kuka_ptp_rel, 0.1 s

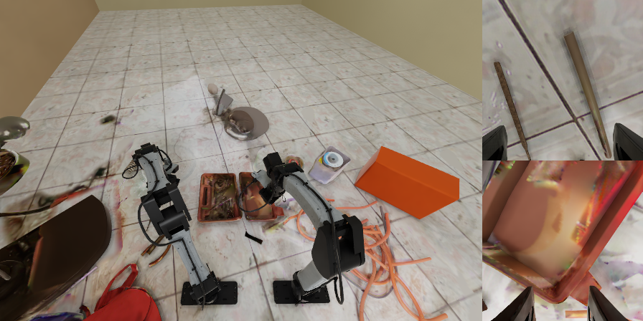R joints 17 94 78 -63 -2 -24, 321 -63 130, 18 9 -98, 65 -76 5, 38. L joints 30 125 115 -79 0 41, 368 380 102, 0 1 -100, -19 -98 -1, 73. Camera -66 76 841, 64 -3 -77, -1 -100 3

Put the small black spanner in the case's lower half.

R: PTP_REL {A1 4.51, A2 -1.44, A3 -2.90, A4 -0.09, A5 0.35, A6 0.96}
R: GRIP(38.7)
L: PTP_REL {A1 2.31, A2 1.80, A3 2.82, A4 -0.95, A5 0.09, A6 0.51}
L: GRIP(72.1)
